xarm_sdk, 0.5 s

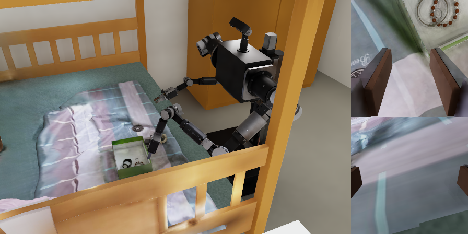R 401 -483 71, 93 -2 -37, -14 -94 -30, 74. L 645 196 158, 29 -13 -95, -48 -88 -3, 30. Camera 959 1473 1308, -28 -78 -56, -94 34 0
right.set_servo_cartesian([401.1, -483.0, 70.7, -141.3, -61.5, -43.4])
right.set_gripper_position(850)
left.set_servo_cartesian([645.1, 196.2, 158.1, -178.5, -18.8, -29.2])
left.set_gripper_position(346)

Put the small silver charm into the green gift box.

left.set_servo_cartesian([610.6, 261.2, 199.4, -175.2, -18.8, -30.7])
left.set_gripper_position(330)
